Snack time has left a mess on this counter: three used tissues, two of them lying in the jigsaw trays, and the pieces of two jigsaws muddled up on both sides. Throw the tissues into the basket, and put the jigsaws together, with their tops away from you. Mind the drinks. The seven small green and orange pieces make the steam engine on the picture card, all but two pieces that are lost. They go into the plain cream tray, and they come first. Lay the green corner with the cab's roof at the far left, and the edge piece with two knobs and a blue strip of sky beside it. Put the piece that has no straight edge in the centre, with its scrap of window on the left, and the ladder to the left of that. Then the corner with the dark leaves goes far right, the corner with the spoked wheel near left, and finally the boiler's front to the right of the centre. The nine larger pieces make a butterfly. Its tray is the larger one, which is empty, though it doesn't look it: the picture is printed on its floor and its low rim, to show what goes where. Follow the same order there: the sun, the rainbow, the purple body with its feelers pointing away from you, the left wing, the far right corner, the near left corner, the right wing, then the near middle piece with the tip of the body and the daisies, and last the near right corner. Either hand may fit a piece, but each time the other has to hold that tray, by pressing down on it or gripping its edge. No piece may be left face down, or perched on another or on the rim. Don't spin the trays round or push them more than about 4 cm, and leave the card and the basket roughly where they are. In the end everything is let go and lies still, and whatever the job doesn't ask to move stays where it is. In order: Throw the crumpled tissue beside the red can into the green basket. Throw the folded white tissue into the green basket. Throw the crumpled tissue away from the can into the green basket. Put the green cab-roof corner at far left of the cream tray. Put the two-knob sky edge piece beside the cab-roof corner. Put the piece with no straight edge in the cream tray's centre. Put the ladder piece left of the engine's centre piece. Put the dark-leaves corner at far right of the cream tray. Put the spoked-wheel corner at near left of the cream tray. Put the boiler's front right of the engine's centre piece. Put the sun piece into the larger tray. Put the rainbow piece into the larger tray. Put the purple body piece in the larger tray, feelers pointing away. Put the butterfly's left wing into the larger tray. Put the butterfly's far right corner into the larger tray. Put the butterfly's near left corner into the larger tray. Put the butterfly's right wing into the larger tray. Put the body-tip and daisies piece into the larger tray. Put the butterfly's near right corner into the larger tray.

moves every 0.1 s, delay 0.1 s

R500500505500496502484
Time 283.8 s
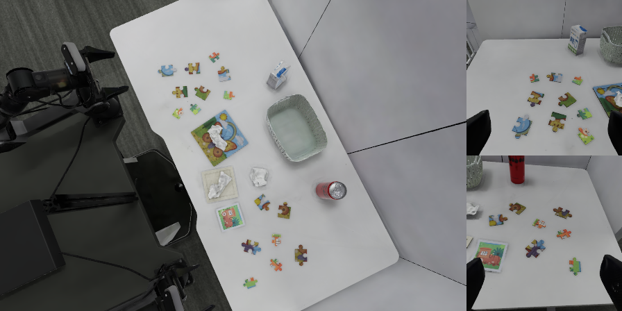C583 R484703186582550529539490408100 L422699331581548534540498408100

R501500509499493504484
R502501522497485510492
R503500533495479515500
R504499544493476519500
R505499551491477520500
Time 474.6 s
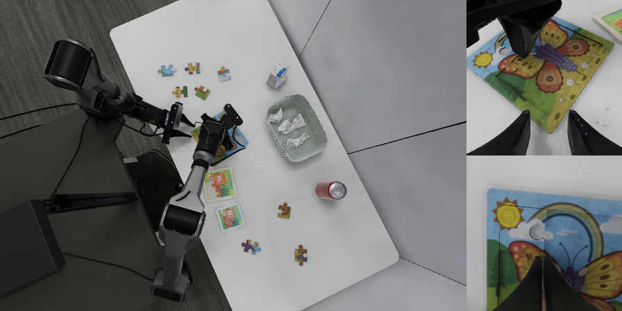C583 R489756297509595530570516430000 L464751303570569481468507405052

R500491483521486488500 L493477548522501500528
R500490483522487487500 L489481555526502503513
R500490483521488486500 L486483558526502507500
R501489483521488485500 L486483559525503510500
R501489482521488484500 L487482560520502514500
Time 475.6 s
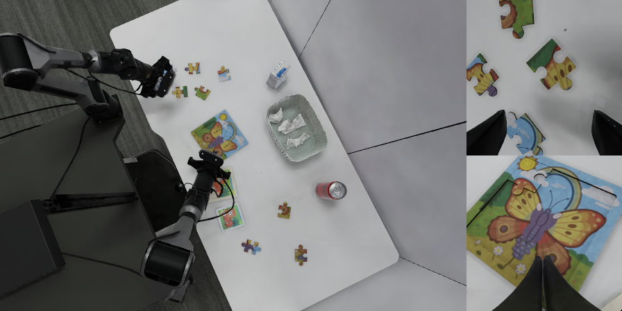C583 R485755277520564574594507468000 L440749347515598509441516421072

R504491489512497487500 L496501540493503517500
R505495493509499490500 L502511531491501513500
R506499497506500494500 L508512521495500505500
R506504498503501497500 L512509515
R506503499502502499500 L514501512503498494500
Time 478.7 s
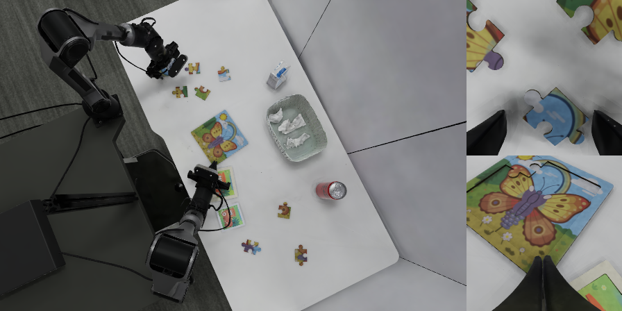C583 R486757272524559577595500470000 L441759358500600500438500421072

R497506496497500501500 L498503498
R497506496497500501500
R498505497
R498504497
R499504497
R499504497
R499504497
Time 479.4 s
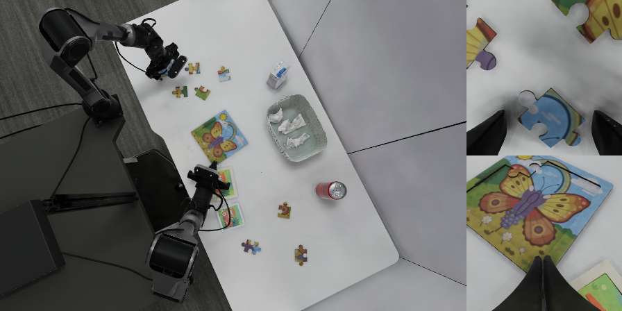C583 R486758272524559577595500470000 L440760358499600500438500421072

R499503498
R499503498
R499503498
R499502499
R500502499
R500502499
R499502499
R499502499
R499502499
R499502499
R499502499
R500502499 L500501500500499500481
R499502499 L500501500500499500481
R499502499 L501500501501500500490
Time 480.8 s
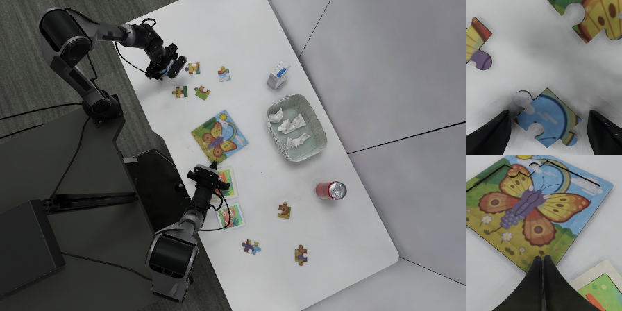C583 R486758272525560577595500469000 L440760357498600499438498421056

R499502499 L502500503
R499502499 L502500503
R500502499 L502500503
R500502499 L502493503
R499502499 L502487503
R499502499 L505477500504497495500
R499502499 L508467497506495491500
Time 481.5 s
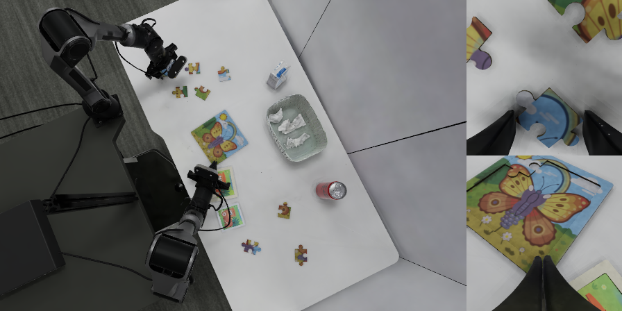C583 R486758272525560577595500469000 L441758358500600501439501420056

R499502499 L515472487503488493500
R499502499 L519483477498482497500
R500502499 L526491469495474500500
L532492467494469501500
L534495465493465501500
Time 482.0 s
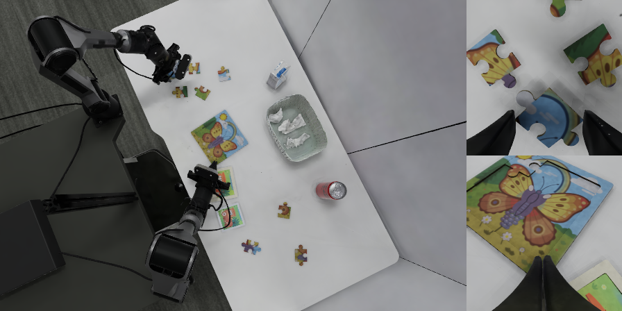C583 R486758272525560577595500469000 L452752348506600502467504406056

R499502500 L533496464493464502500
R499502500 L533496463494463503500
R499502499 L533496463494462503500
R499502499 L533496463494460502500
R499502499 L533496463495459502500
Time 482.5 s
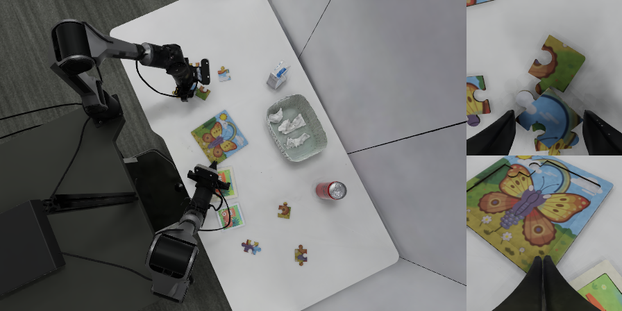C583 R486758272525560577595500469000 L465753335504600498513497401056

R499502499 L534495463495458502500
R499502499 L534495463495458502500
R499502499 L534495463495457502500
R499502499 L533495463495456502500
R500502499 L533494463495455502500
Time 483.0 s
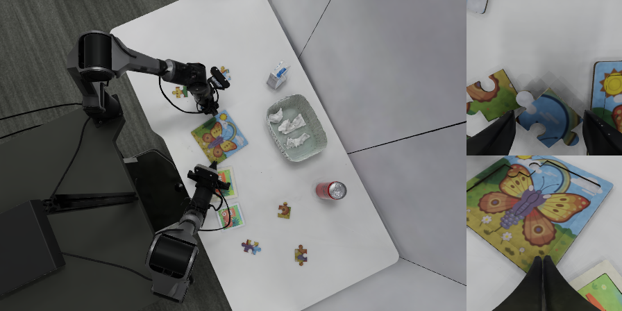C583 R486758272525560577595500469000 L481754321505600495566493425056

R500502499 L533494463495455502500
L530494466495458501500
R499502500 L527494469495461501500
R499502500 L518493477496471501500
R499502499 L512493483497480501500
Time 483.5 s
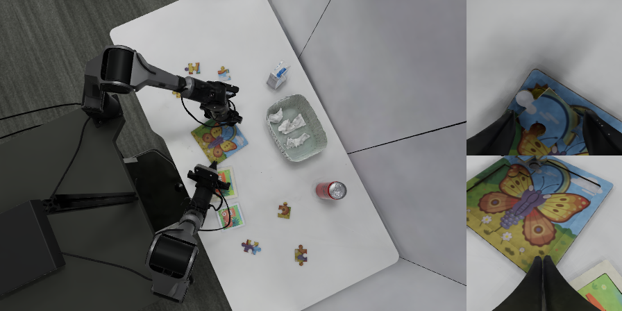C583 R486758272525560577595500469000 L494755308509599493596490474056

R499502499 L506495488500490503500
R499502499 L503499490503495505500
R499502499 L500498493503498505500
R500502499 L498495497502500503500
R499502499 L498492499
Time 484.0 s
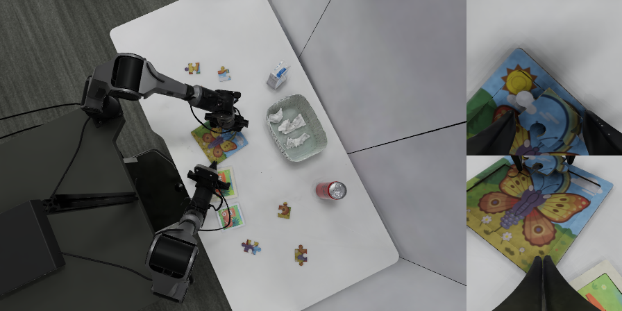C583 R486758272525560577595500469000 L496757304505600495598494483056

R499502499 L498491500
R499502499 L498491500
R500502499 L498491500
R500502499 L499492499
R499502499 L501493499
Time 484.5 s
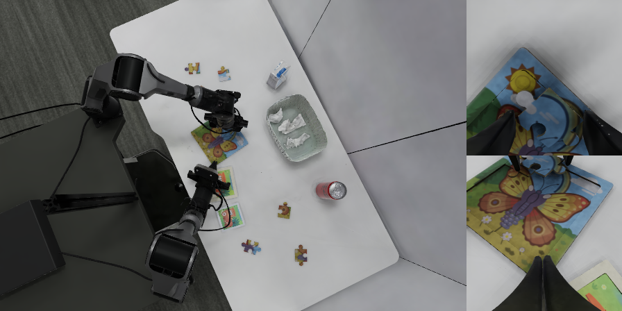C583 R486758272525560577595500469000 L496757304504600495598495482056

R499502499 L501494499
R499502500 L501495500
L501497500
hold
R499502499
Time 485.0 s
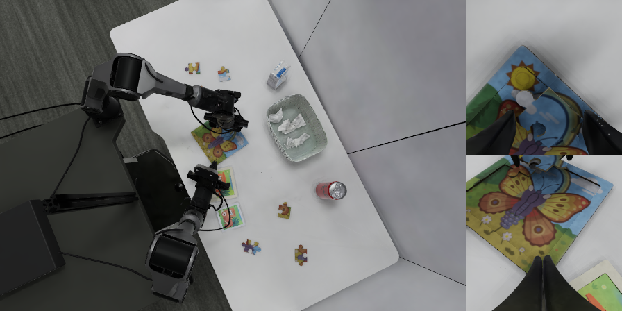C583 R486758272525560577595500469000 L496755304505600495598495482056

R499502499
R499502499 L502504495501499501500
R500502499 L503508490502499502500
R499502499 L503510488502499503500
R499502499 L501514489502499504500
R499502499 L499512494502499504500
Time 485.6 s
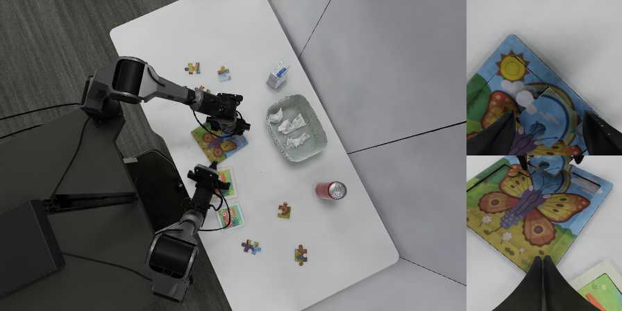C583 R486758272525560577595500469000 L498756300504600497598495483056

R499502499 L498509498501499503500
R499502499 L498507500
R500502499 L498506501
R500502499 L498506501
R499502499 L498507501
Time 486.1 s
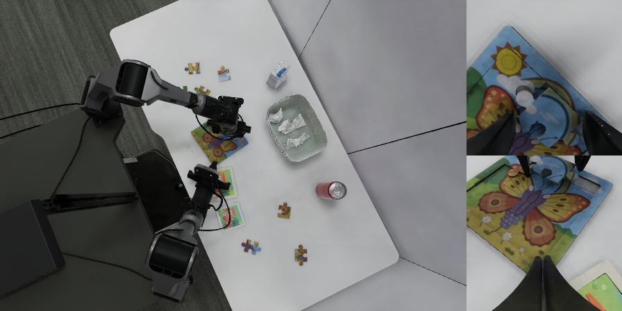C583 R486758272525560576595500469000 L498757300503600498599497483056

R499502499 L499506501
R499502499 L499503501
R500502499
R499502499
R499502499
R499502499
hold
L500500500500500500508
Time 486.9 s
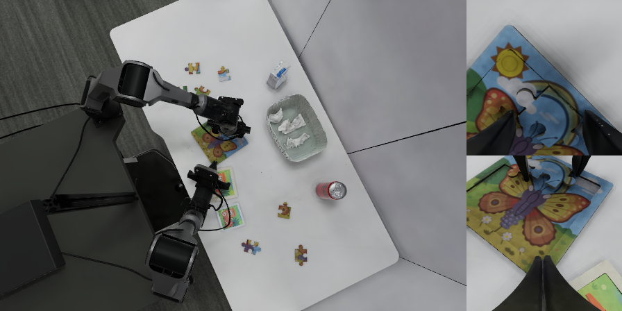C583 R486758272525560576595500469000 L497758300501600498599498483056

L500500500500501500508
L500500500500500500505
hold
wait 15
R502495505502499499500 L500495500
R503489510505500498500 L500490500
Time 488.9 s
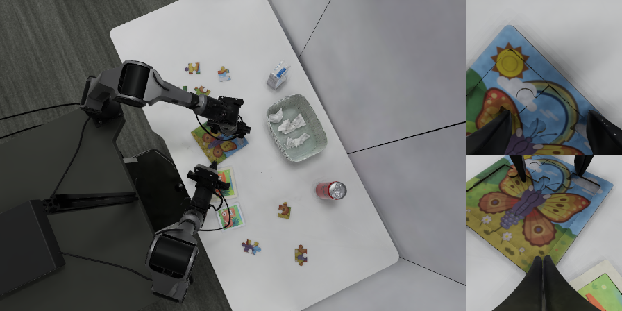C583 R486758272525560576595500469000 L497758300501600498599499483063

R503486511507499498500 L499485500500503497500
R504483513509500497500 L498482499499506494500
R504476513508500497500 L494486499499515489460
R504471512508500498500 L490492499499522485460
R507461506509502499540 L488496498500529481460
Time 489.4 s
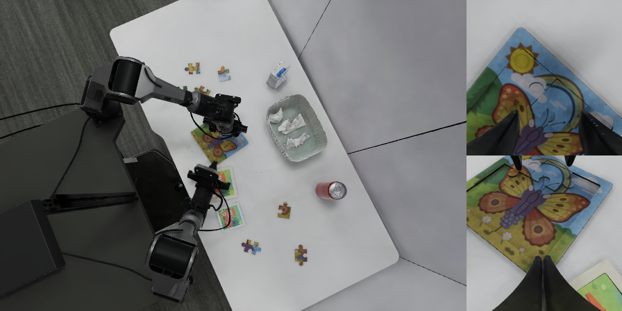C583 R486757271524561575595500469000 L494754300507600497596493472030

R510452501511504499540 L487496496502534477470
R517456485508510504540 L487495495504536475484
R524466470503516509524 L487494494505536474500
R530475454498524515511 L487494494507536473500
R533479446496529517500 L487493494509536472500
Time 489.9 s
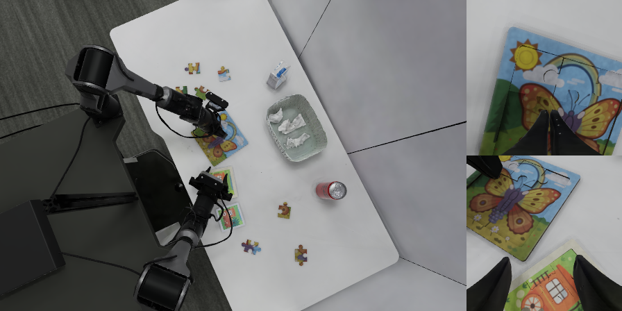C583 R491750258529569567588508454055 L485754300533594492567471432000

R535481441495533518500 L487493494511535472500
R537482439495536518500 L487492494512534472500
R538483438495541518500 L486492494514532473500
R539483438495543518500 L486491494515531473500
R542482439494547518500 L486490496517529473500
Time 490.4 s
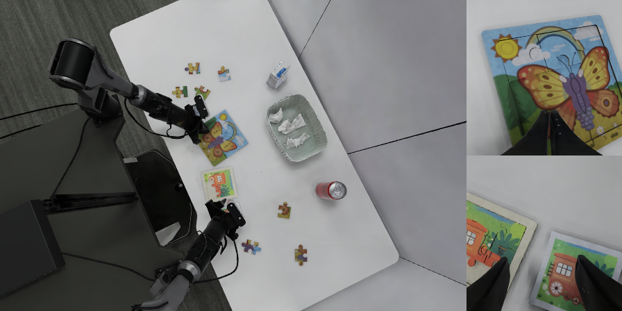C583 R501750227529590533545518412056 L477755300556581485517471406000

R543482439493547518500 L486490496517528473500
R540485445493546518500 L487490495517526476500
R538490449492542517500 L488490495516523478500
R532504463492531515500 L491496495513517484500
R528515475493521513500 L493501496510512488500
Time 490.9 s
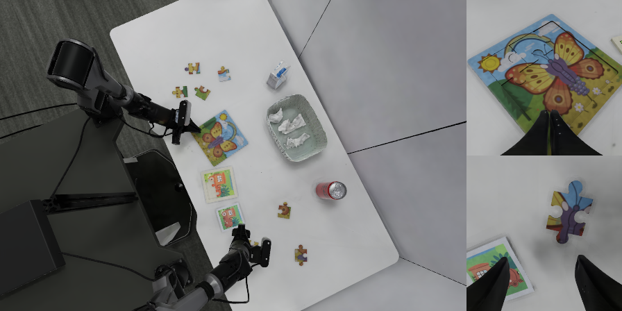C583 R510749202501600502478502402056 L470753299572567479477494403000

R524517488497511504500 L497504497505507493500
R523513497500505497500 L499505498502503495500
R522505502501502492500 L500502499501501497500
R523499504502501490500
R524496504502501489500
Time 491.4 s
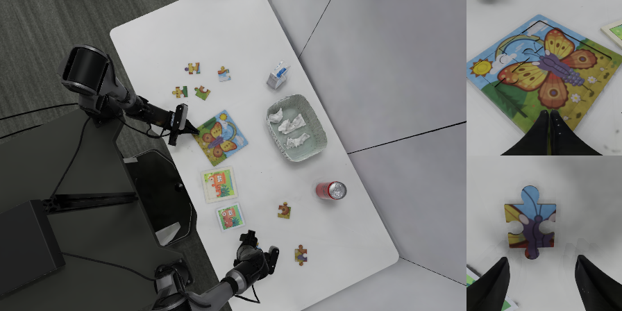C583 R510755199491600498472495404056 L470755299573565478473498404000

R523496504502500489500
R523496504502500489500
R523496504503500490500
R520496504502500491500
R515496503502500493500
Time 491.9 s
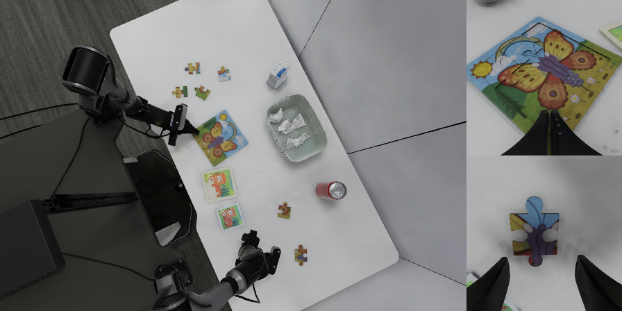C583 R513755200497600499472498404056 L470755299574564478473499404000

R510496502501500495500
R505497501
R503497501
R501498501
hold
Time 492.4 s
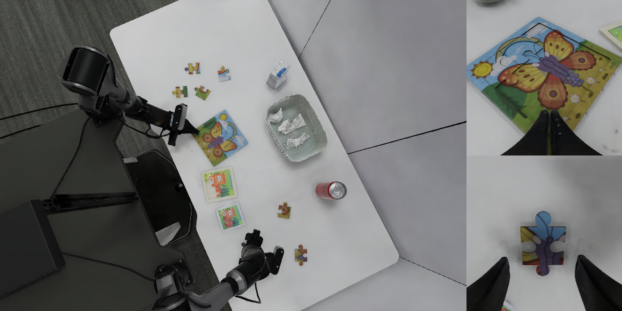C583 R515754200500600499472500404056 L470755299574564478473499404000

hold
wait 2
R503506499500501501500 L494506500500501503500
R506513497 L489511501501501506500
R505516497 L487513501502501507500
R503517498 L487513502502501507500
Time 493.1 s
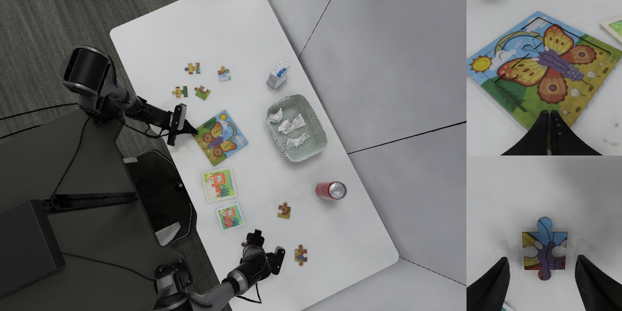C583 R517756200501600500470500404056 L468757299571567479472499404000

R500513498 L488512502502501507500
R498511498 L489511502502500507500
R496509498 L492508502501500505500
R495508497 L493507501501501505500
R495507497 L493507501501501505500
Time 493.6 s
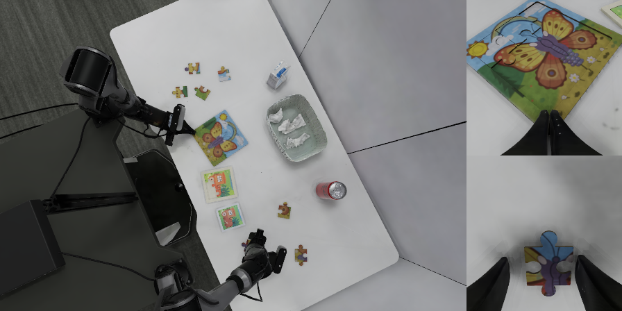C583 R518758201502600500470501405056 L466758299570569479472499404000

R495506497 L493507502501500505500
R495506497 L493507501501500505500
R495506497 L493507502501500505500
R495504497 L494506501501500504500
R497503498 L494505501501500503500
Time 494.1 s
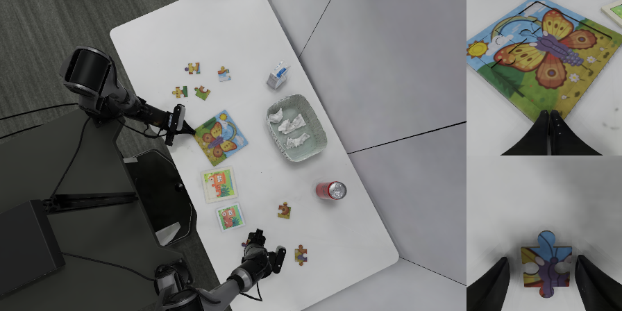C583 R517759200501600500470500405056 L466758299569569479472499404000

R499501499 L496505501
L497504501
L497504500
L497504501
L497504501
L497503500
L497503501
L497503500
L497503500
L497503500
L497503500
L497503500
R499501500500501500481 L497503500
R499501500500501500481 L497503500
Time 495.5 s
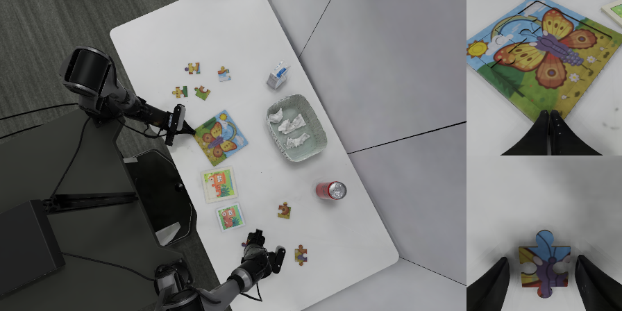C583 R518759200501600500471500404047 L466758299569569479472499404000

R499501500500501500490 L497503500
L497503500
L497503500
R498501500 L497503500
R498494500 L497503500
R498487500 L497503500
R498477506502497496500 L497503500
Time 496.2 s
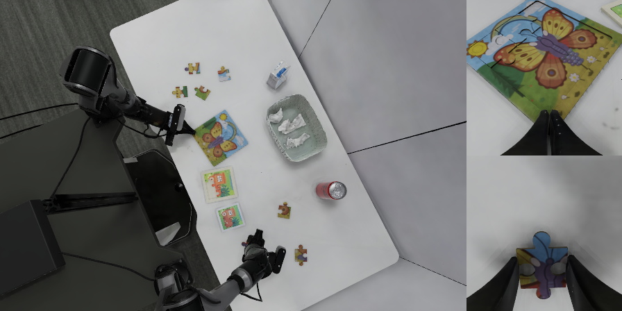C583 R517759200500600500470500405039 L466758299569569479472499404000

R498467512503495491500 L497503500
R496471530503488492500 L497503500
R492480545503482496500 L497503500
R487488559501477500500 L497503500
R487490568501474501500 L497503500
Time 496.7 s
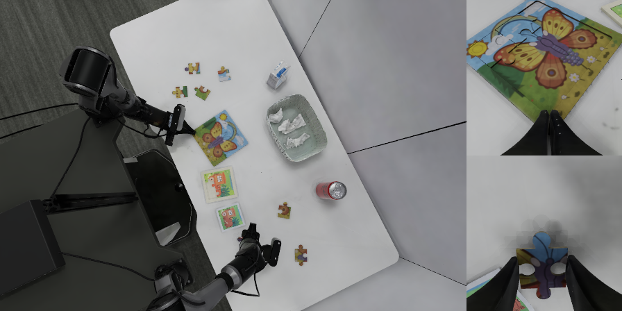C583 R513752210504600502487502401039 L466758299569569479472499404000

R484493574501474502500 L497503500
R482494575502475502500 L497503500
R481494575502477501500 L497503500
R480494575503479501500 L497503500
R480494576503480500500 L497503500
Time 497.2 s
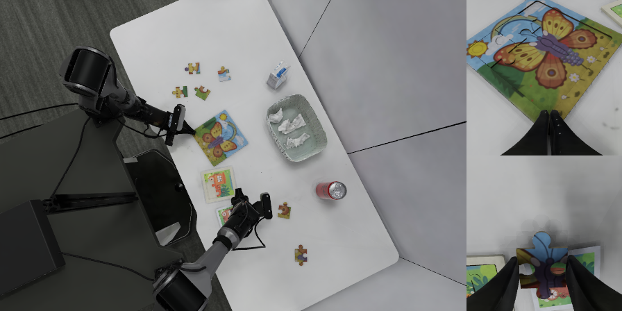C583 R506753241500600501524501403039 L466758299569569479472499404000

R479493576504482500500 L497503500
R478493576505483500500 L497503500
R477493575506485500500 L497503500
R476492576507486500500 L497503500
R476492575507486500500 L497503500
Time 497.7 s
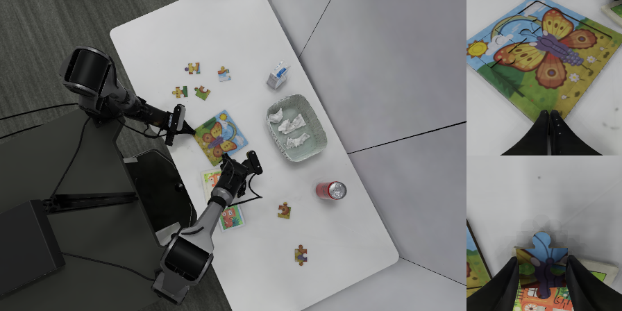C583 R499755270500600505545504411039 L466758299569569479472499404000

R477491570508488500500 L497503500
R478491563508490500500 L497503500
R482490548507492500500 L497503500
R485490535506494500500 L497503500
R488492523502496499500 L497503500
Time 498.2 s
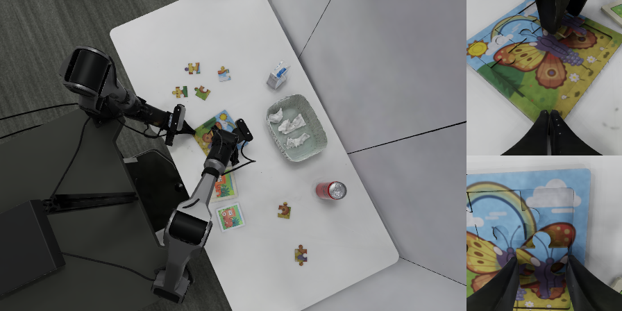C583 R494756288500599511554509416039 L466758299569569479472499404000

R489495518498498499500 L497503500
R490494513 L497503500
R492492509 L497503500
R495489507 L497503500
R497488508503499499500 L497503500
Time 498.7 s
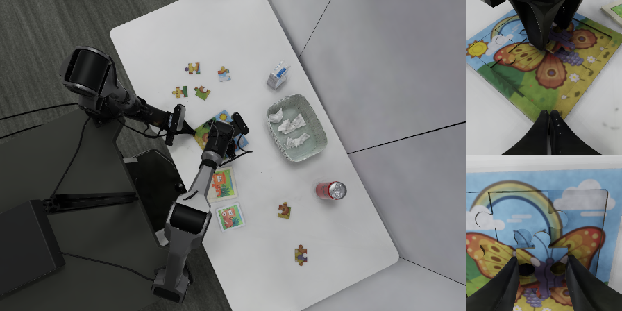C583 R492758291499600506554506416039 L466758299569569479472499404000

R496488508503499499500 L497503500
R496490506503499499500 L497503500
R498492504 L497503500
R499493503 L497503500
R501495502 L497503500
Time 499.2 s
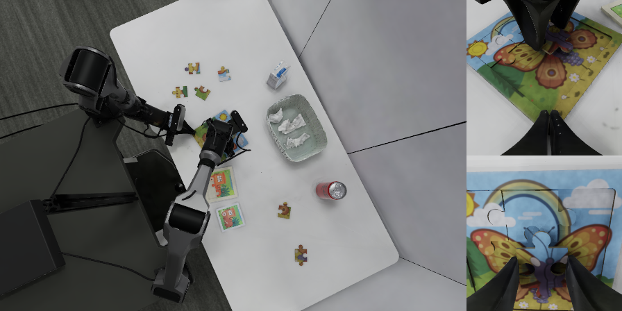C583 R491756292500600508555507417039 L466758299569569479472499404000

R501497501 L497503500
R500498501 L497503500
L497503500
L497503500
L498503500
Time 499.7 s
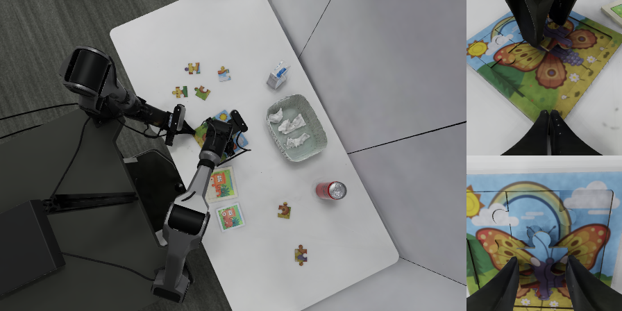C583 R491755293500600509555507417039 L466758299569569479472499404000

L497503500
R499503502498500500500 L497503500
R498505504497500499500 L497503500
R497507505496501499500 L497503500
R496512502495501500500 L497503500
R497512500496501500500 L497503500
R499509498497500500500 L497503500
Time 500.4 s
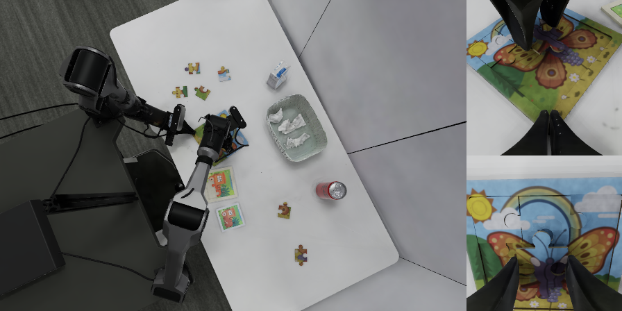C583 R490755295502600507555505417039 L466758299569569479472499404000

R500507498 L497503500
R500506498 L497503500
R500506498 L497503500
R500506498 L497503500
R500506498 L497503500
R500504499 L497503500
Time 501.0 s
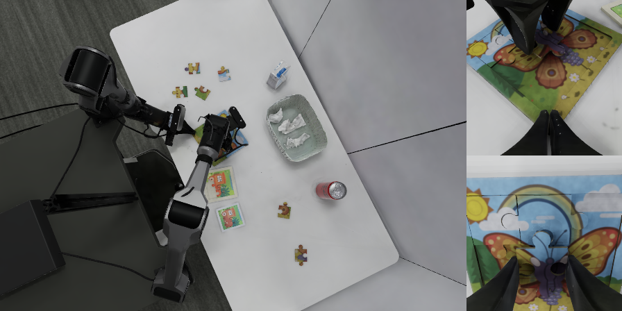C583 R490757295502600506555504417039 L466758299569569479472499404000

L497503500
L497503500
L497503500
L497503500
L497503500
R500500499499501500500 L497503500
R500500499497501500500 L497503500
L497503500
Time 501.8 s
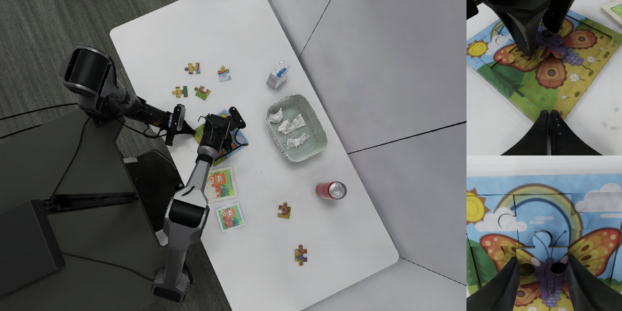C583 R490757295502600505555503416039 L466758299569569479472499404000

L497503500
L497503500
L497503500
L497503500
L497503500
L497503500
L497503500
L497503500
L497503500
L497503500
L497503500
L497503500
R500500500501500500508 L497503500
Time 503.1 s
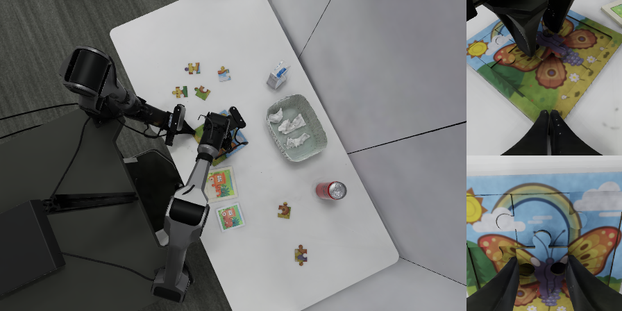C583 R490757294502600503554501416041 L466758299569569479472499404000

R500500500500500500508 L497503500
R500501500500500500505 L497503500
L497503500
L497503500
L497503500
L497503500
L497503500
L497503500
L497503500
L497503500
L497503500
L497503500
L497503500
L497503500
L497503500
L497503500
L497503500
L497503500
R500495500 L504497498499501498500
R500491500501500500500 L510490497498501494500
R500489499503499499500 L514486496498500492500
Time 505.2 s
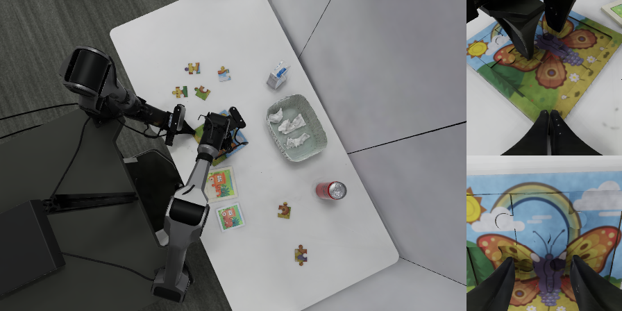C583 R490757294502600503554501416047 L466758299569569479472499404000

R500486498504498499500 L517483495497500490500
R500487496509494497460 L515478496497500491500
R500489496513491496460 L514471496497500491500
R500492494518487494469 L513461499500502488540
R501492494521485492488 L513452502502503484540
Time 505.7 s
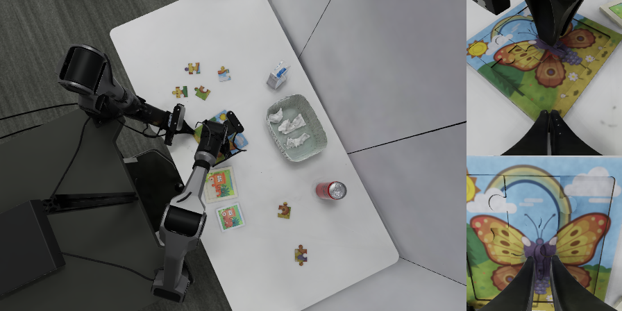C583 R489756290504599511561506421000 L466756299569569479472499404011

R501491493523485490500 L509459512512508486540
R502490494524486489500 L503470521521511491540
R503490494524486488500 L498480530530516497526
R504490494524487487500 L496483535535519501510
R504489494523488486500 L496484537535522505500
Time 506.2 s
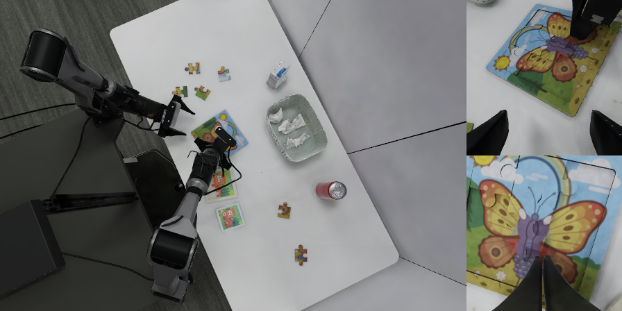C583 R487756283512590543580517442000 L461750310562578490450529419069

R504488493523488485500 L498483537534524507500
R503488493522489484500 L498483538530525511500
R504487493522489483500 L498484539528527514500
R504487492520490481500 L498485538522529517500
R504487492520491481500 L498486538517529520500
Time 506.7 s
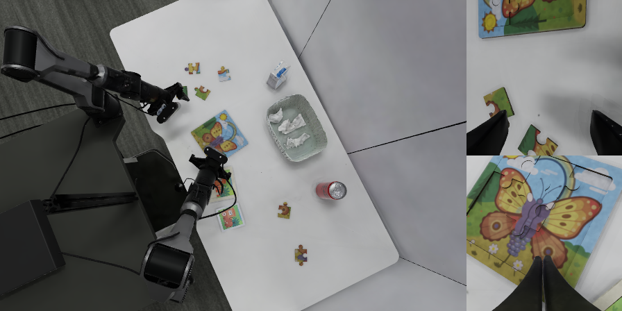C583 R486756278517574565591514460000 L454749325537593503418534454069

R505487493518493481500 L499489535511527521500
R506487494516495483500 L499494533506524522500
R507492496512497487500 L502505526501518519500
R506498497508499491500 L505515520499514516500
R506502499505500495500 L510517513499507507500
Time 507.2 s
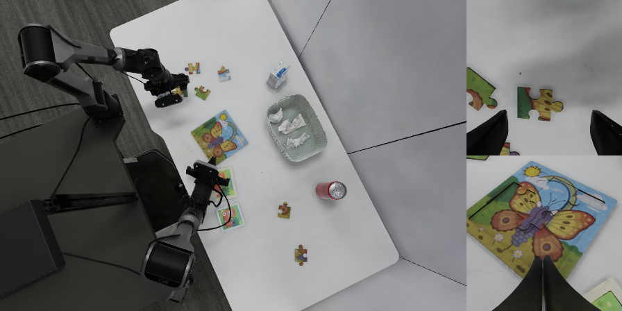C583 R486753275523557579596502471000 L449750335500600500401500485069

R506503499503501497500 L513514509501504500500
R507501500502502498500 L516506507502501494500
R507500500502502498500 L519500507503500492500
R507499500 L519497507503500491500
R506498500 L519497507503500491500
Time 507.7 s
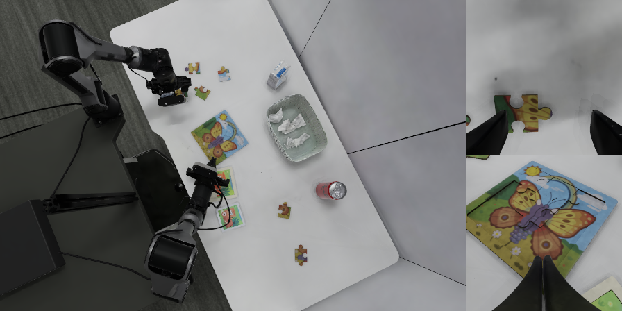C583 R486755275523555580596501472000 L447755335492600498401492488069

R506498500 L519497507503500491500
R506498500 L519497507503500491500
R505498500 L516497506502500492500
R504499500 L512497505501500494500
R502500500 L508497503501500496500
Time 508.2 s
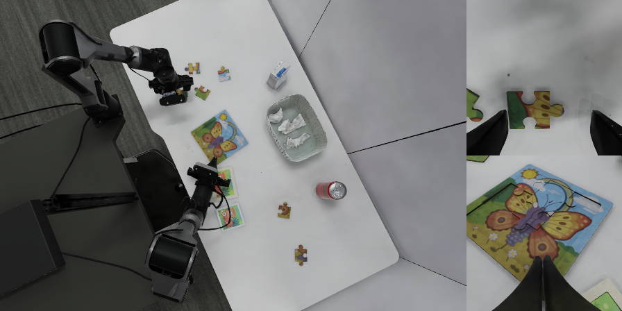C583 R487754275525554580596500470000 L451755337497600500401497488069

L504498501
L502498500
hold
hold
hold
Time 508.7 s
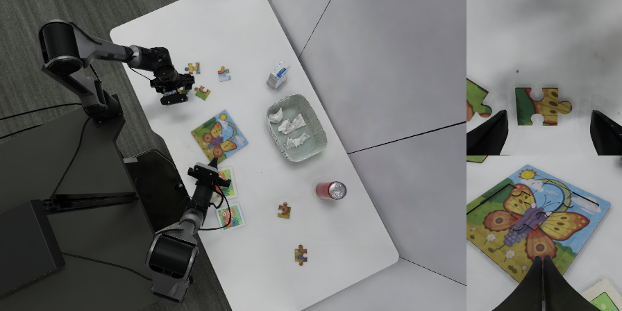C583 R487754275525554580595500470000 L452754337499600501401499488069

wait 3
R498505496497500501500 L502506500
R497510492495500502500 L504512501
R496512490494500502500 L504515501
R496514489493500503500 L502517500
R496513490493500502500 L499515500
